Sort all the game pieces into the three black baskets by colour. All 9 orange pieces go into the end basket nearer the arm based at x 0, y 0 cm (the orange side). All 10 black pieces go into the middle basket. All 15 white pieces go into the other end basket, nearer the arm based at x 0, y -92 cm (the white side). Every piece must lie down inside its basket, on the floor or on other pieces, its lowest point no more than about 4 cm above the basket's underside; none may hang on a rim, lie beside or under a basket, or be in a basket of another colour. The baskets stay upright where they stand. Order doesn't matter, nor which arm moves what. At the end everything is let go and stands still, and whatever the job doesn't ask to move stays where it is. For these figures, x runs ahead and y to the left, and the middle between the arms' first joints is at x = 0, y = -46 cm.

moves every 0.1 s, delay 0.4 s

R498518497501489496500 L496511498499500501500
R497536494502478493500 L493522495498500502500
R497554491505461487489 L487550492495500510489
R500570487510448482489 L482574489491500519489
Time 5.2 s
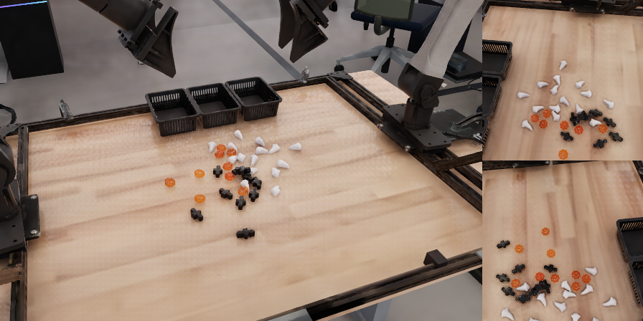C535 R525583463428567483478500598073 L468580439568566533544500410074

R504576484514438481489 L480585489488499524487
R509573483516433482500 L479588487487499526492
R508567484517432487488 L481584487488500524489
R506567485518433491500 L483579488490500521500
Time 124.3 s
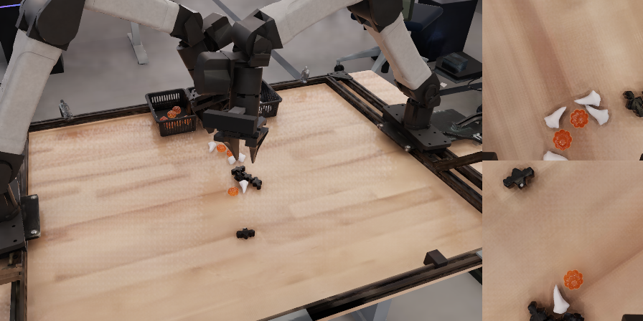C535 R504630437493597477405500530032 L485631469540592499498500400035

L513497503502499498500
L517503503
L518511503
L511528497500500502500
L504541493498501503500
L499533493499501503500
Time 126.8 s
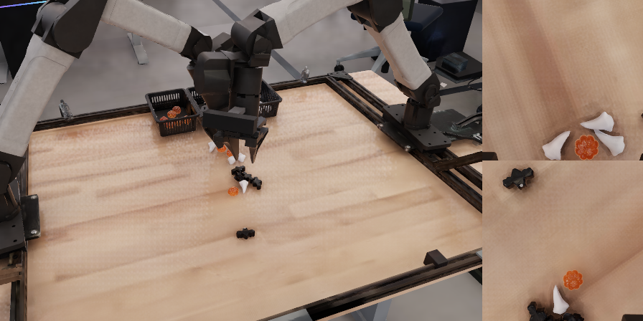C535 R504630437493597477405500530032 L490642470540591500498501400035

L500503501
L500503501
L500503501
L499503500
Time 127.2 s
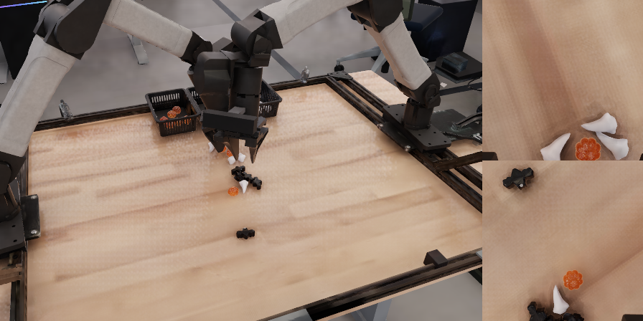C535 R504630437493597477405500530032 L490644470540592500498501400035

L499502500
hold
hold
hold
L500500500499500500465
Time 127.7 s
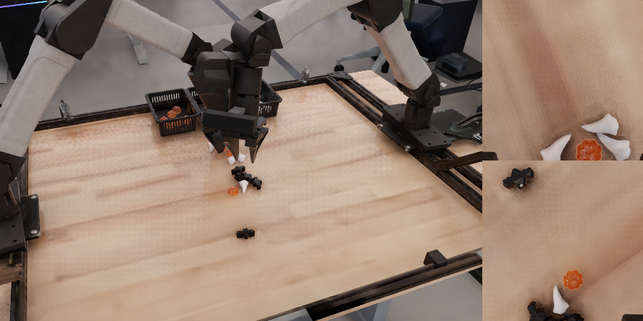C535 R504630437493597477405500530032 L490645470540592500498501400035

L500500500499500500465
L500500500499500500478
L501500499499500500481
L501500499499500500481
L501500499499500500481
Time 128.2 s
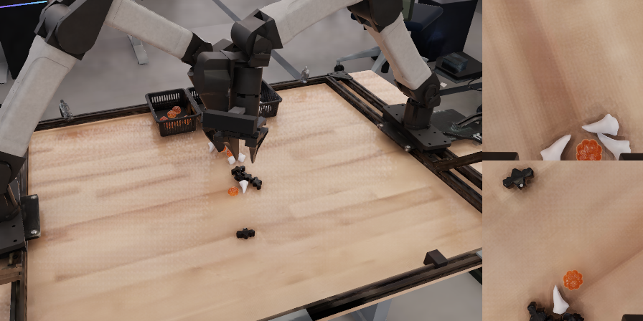C535 R504630437493597477405500530032 L490645470540592500498501400021

hold
hold
hold
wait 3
R501500499 L500478500501500499490
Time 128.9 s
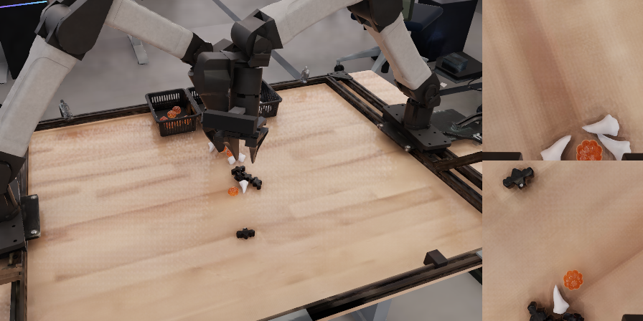C535 R504630437493597477405500530032 L490645470540592500498501400020

L501456501502501498490
L494432506502498498490
L489411511503495498490
R503491502499501502500 L470413529504489500490
R506484504498503503500 L452426544504483502490
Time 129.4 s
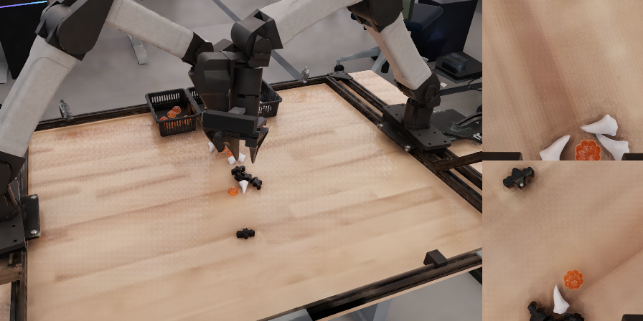C535 R504630437493597477405500530032 L490644470539592499498499400020

R509481507498504503500 L434459555501478507490
R508480506498505503500 L424488558497474512490
R513486512499509503500 L424498557496475513490
R521492518499513502500 L430502556496476512490
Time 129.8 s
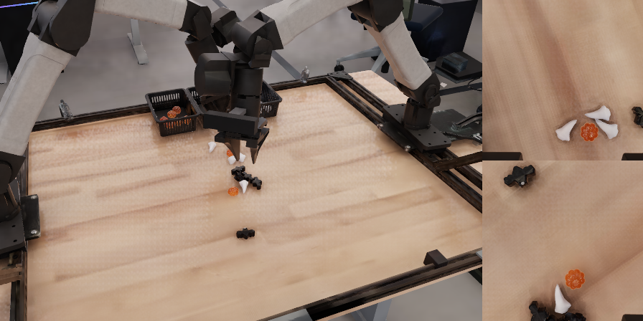C535 R505631438493597477405501530032 L488626475541591501504500400020

R528496523499516501500 L444518550498480510490
R527494521499518502500 L457531546501483507490
R524493519498521504500 L472545527500490506490
R523494517497523505500 L486553513500495505490
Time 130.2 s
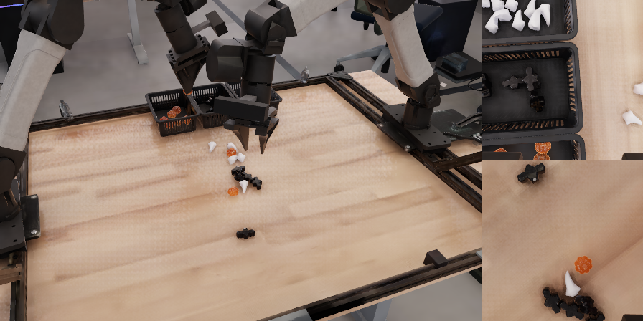C535 R510626440490597476406499534032 L467620497533594510531499405020

R525496518496525504500 L497542506502499503490
R526497518496526504500 L502529506503500501490
R526497518496528504500 L504512510506500500514
R526498518496529504500 L505501511507500499512
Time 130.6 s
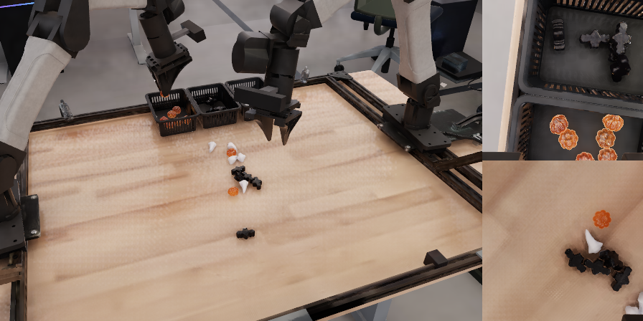C535 R523625448487597478413500549032 L452631509524597511548498412020

R526498518497530504500 L504495508506500499512
R527499519497531503500 L502492506505500500500
R526499519497531503500 L501469505505501500500
R525499520497531503500 L501448505507501499500
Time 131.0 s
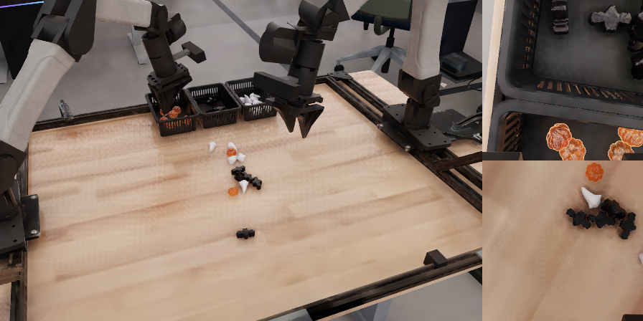C535 R534625455480596480427499569032 L451642509522597509549497413027

R527500521498531502505 L503426498507501498500
R530501522499530500505 L505412490507502498500
R525502521499526499500 L516424464507504497500
R519502520500523498500 L528442442507505497500
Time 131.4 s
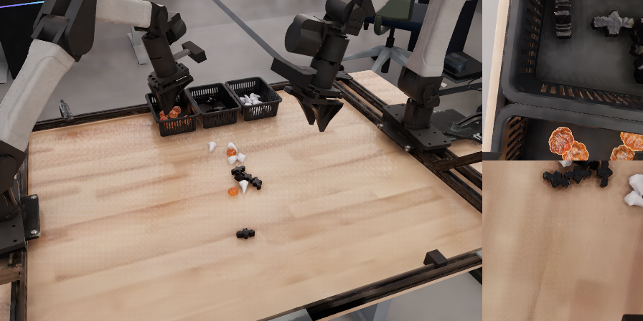C535 R545624461472595485449499586032 L451641510522597509549497413031

R514502519500520497500 L535467422506506497500
R513502518500518497500 L542485422507506495500
R493500512500519499500 L542493430508505493500
R474499505500521501500 L542493437510504491500
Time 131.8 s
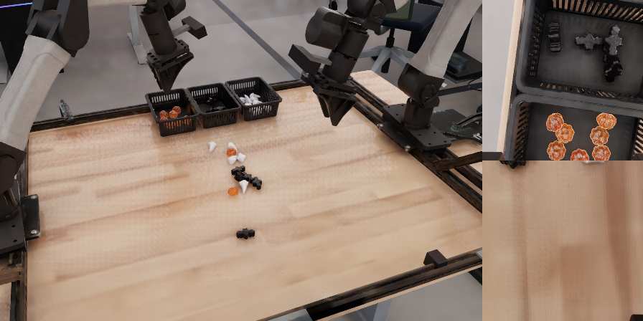C535 R553624467466594491474500597036 L454624505524596512547499412031

R464498501500522501500 L544490441511503489506
R456495500499524504500 L545489440510503488506
R453493498499526506500 L546489438509503488505
R453495495499528506500 L545491436507502489500
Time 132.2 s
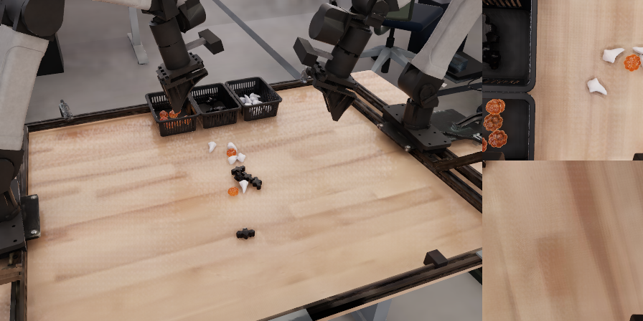C535 R555624472465594498493500600036 L465623474525597505537496407031

R442498491499536504500 L543496437506501490500
R431500489500543503500 L542500439506500490500
R421501488500546504505 L535506459506498491500
R421504489501546504505 L531512476505496492500
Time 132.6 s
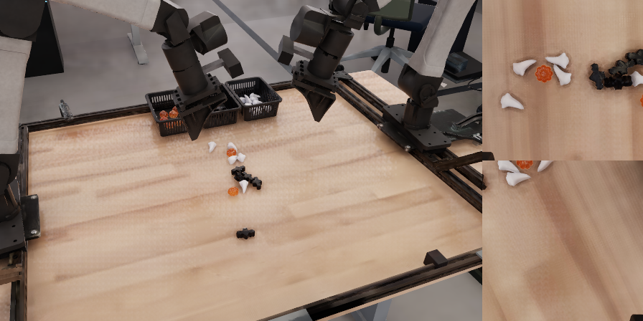C535 R544624471465594505514500599036 L478625449530595506528497404037

R434509493501539503500 L521510496505495494500
R445515497501532501500 L511508507504495496500
R466518500501522499500 L504501508504496497500
R479518503501514497500 L503496506504498496500
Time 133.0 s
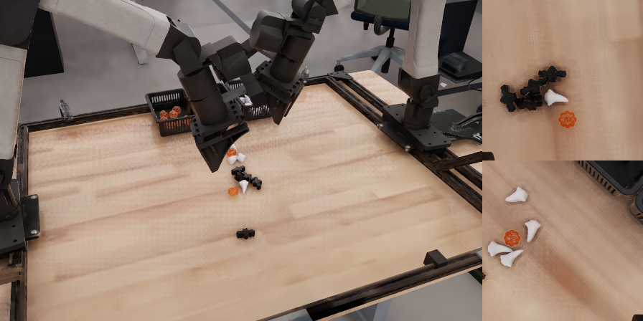C535 R521624468466592519551501586039 L489628427535593505521497402037

R493514503501508497500 L502496506504498497500
R498509502501505497500 L501496505503498497500
R499506502501503498500 L501494504503499498500
R499505502501503498500 L502493503502499497500
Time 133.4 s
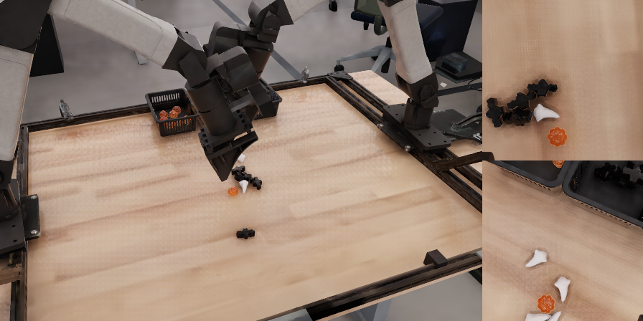C535 R502627465469591528573504568041 L493632426537593507524498403037

R498505502501502498500 L502492502
R498505502501502498500 L502493501
R499505502 L501493500
R500504501 L501496500
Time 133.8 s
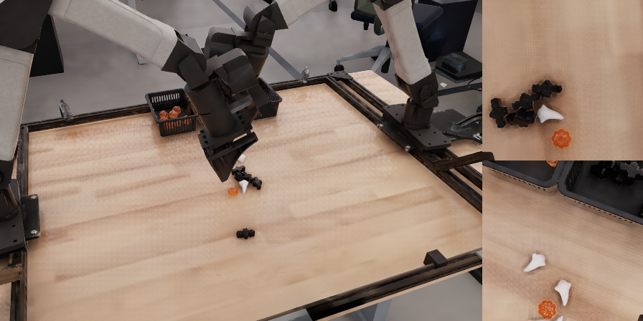C535 R502629465471591529576503565041 L493632427537593509525499403037

R501503501
hold
hold
hold
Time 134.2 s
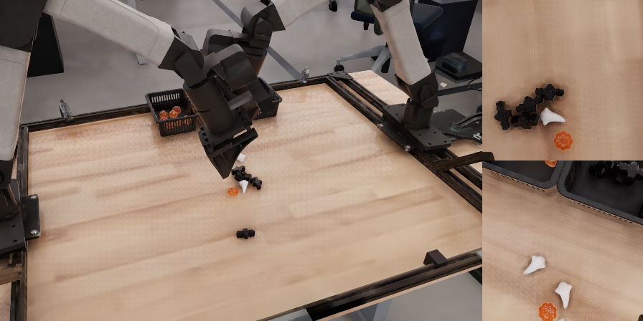C535 R501630465472591530577502564041 L493631428539591510526500403037

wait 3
R493498505 L506499502
R486496509500499502500 L513496504500500499500
R483501514 L518502505
R484509515 L520511506
R491525512499498499500 L511532503500500503500
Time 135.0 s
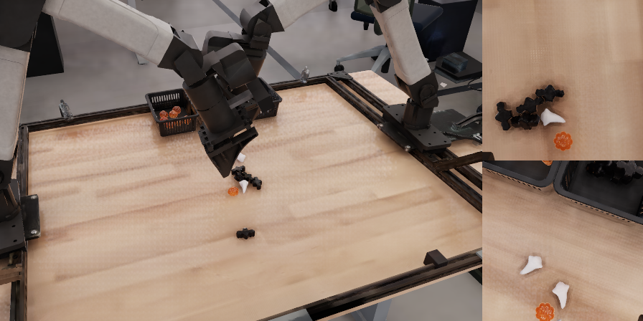C535 R501630466473591531577501564041 L493630428540591510526500403037

R497538507499497497500 L502546501499501505500
R500536502499497498500 L500544500499501504500
R503532498499496498500 L499538500
R502523495498497499500 L502527501
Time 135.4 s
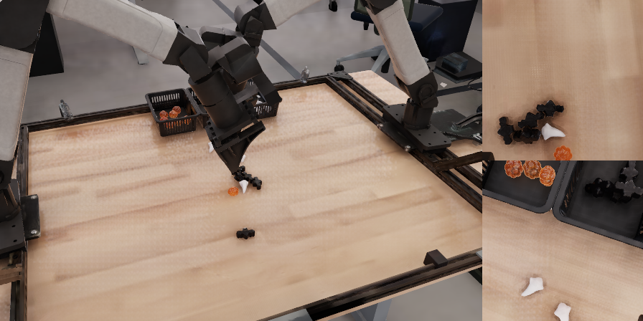C535 R497631471473591532578502562041 L498629429542590511526500403037

R500517495498497501500 L505521502
R500513495498498501500 L505517502
R502513495499498500500 L503518501
R503510495 L500517500
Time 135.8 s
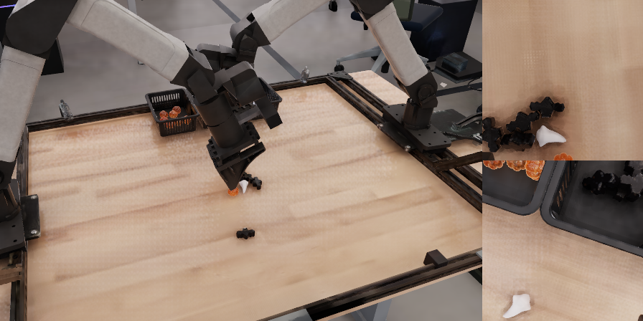C535 R496640473475591532578499562041 L497640429538592510526500403037

R504509495 L498516500
R504508496 L498514500
R505508496 L498514500
R505508496 L498514500
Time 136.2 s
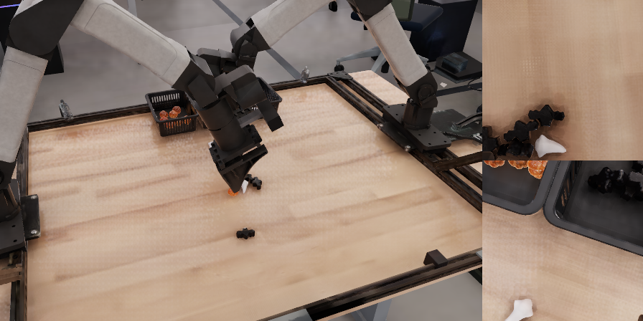C535 R495642473473591532578501562041 L499641429541591511526500403037

R505507497 L498514500
R503504498 L497512500
R501501498 L498507500
R500500498
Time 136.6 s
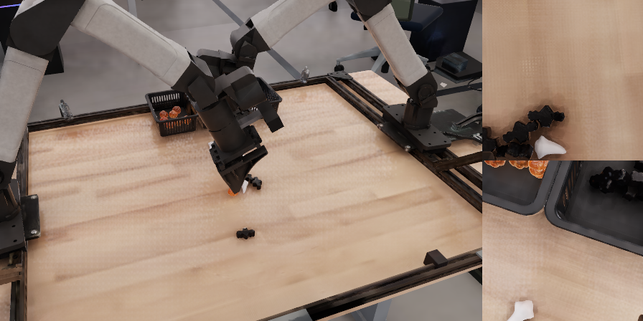C535 R495643473473591532578501562041 L499642429541591511526500403037

hold
hold
hold
R500499499500500500460 L501499500500500500463
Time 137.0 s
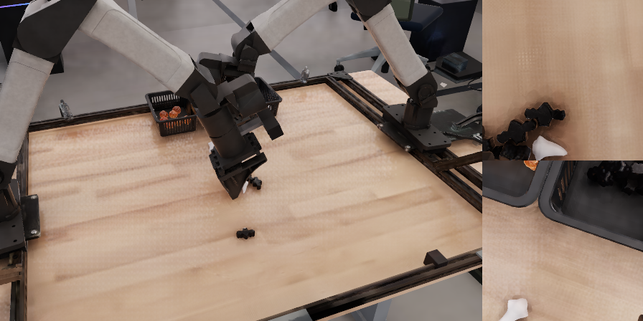C535 R496645473474591532578501563041 L498645429538592510526500403037

R500499499500500500460 L501499500500500500463
R500499499500500500473 L501499500500500500477
R500499500500500500485 L501499500500500500481
R500499500500500500485 L501499500500500500481
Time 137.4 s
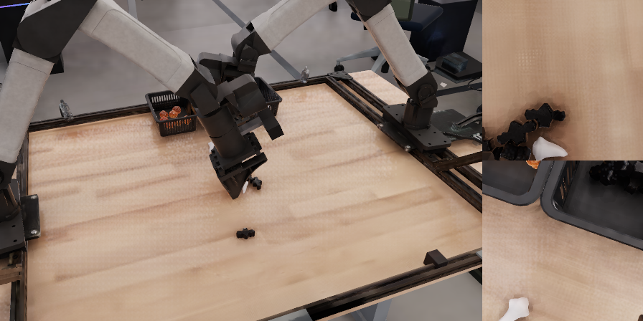C535 R496645473474591531578501563034 L498645429538592510525500403030

R500499500500500500485 L500499500500500500481
hold
hold
hold
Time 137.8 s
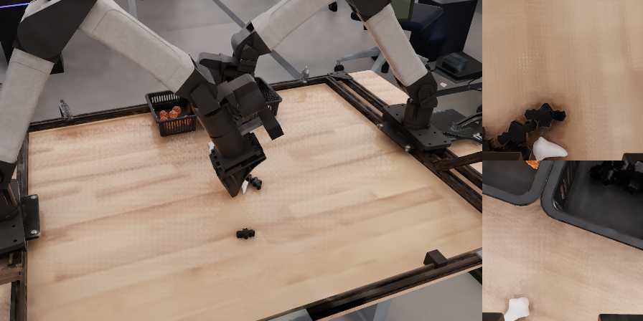C535 R496645473474591531578501563016 L498645429538592510525500403020

hold
R499478497500500502490 L501499500
R498457495500500503490 L501499499
R502432498499496503490 L502478499500500498490
R502410503498493504490 L503458500501500497490
R508416529497481504490 L498438506501501496490
R516435553498471502490 L493422513501501494490
R526464579500460497490 L476434535501502495490
R530486589501452493490 L459456553500502497490
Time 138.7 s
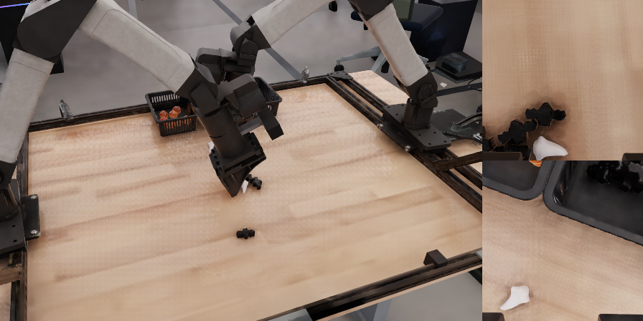C535 R498638471476592530576499565016 L498645429537592510525500403020

R528497585500444491490 L451479568500502498490
R525499578499439492490 L450491571501504498490
R519515567500443494490 L456495567501507496490
R513533558500448496490 L464491565501509494490
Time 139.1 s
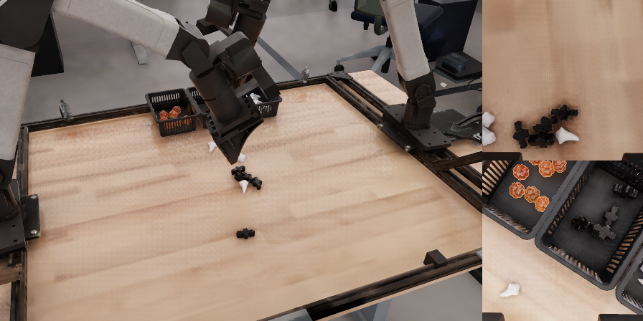C535 R502619488468593520558503581016 L496625436544589512526500403020

R507548537500462497490 L467490565501510493490
R501553520500474499490 L470490566501510492490
R496542507500485502490 L470494568501509492490
R492529504501491504490 L467498566500509493490
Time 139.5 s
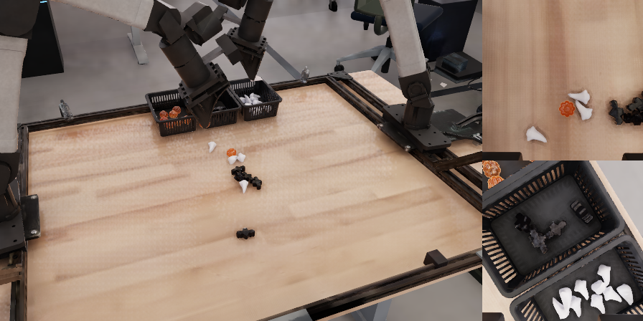C535 R511621517471596504515501599016 L480623464545588515530501405020

R489514506502496505514 L475517558501509494490
R489505506502498505512 L484533552502509493490
R492499505502499504512 L493550525500508496490
R496497504 L502558507498507498490
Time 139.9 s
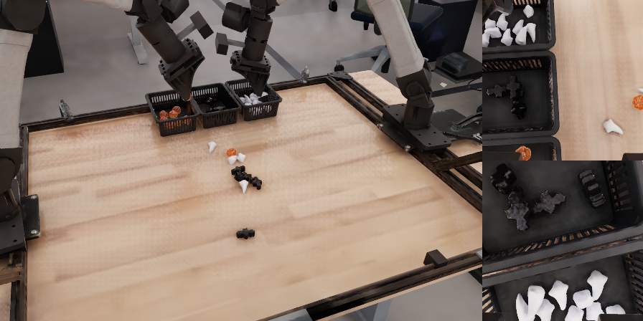C535 R515637523477597494491504599016 L468619490552584516528501404020

R496476504501500503500 L508543497499506498490
R496455504502500505500 L509529498501504497490
R497436497502498505500 L510514500502503497514
R498422491502495506500 L510506501503503497512
